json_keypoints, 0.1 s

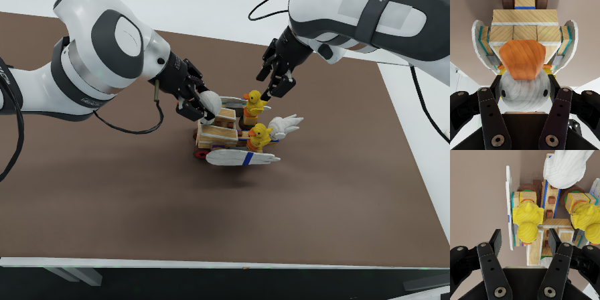R 519 -178 199, -3 26 -97, -100 -7 1, 64. L 455 -48 187, 4 -71 -70, 100 5 1, 63. Camera 8 11 714, 52 -15 -84, -2 -99 16
{"right": {"points": [521.9, -209.0, 315.0, 560.5, -174.6, 198.9, 477.0, -180.8, 199.5]}, "left": {"points": [451.1, 37.7, 271.3, 496.7, -45.8, 187.3, 414.2, -49.6, 186.9]}}

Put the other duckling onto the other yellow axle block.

{"right": {"points": [520.2, -212.6, 361.7, 558.8, -180.4, 244.9, 475.1, -186.5, 245.7]}, "left": {"points": [451.3, 38.1, 271.3, 476.8, -46.4, 187.2, 434.6, -48.3, 187.0]}}
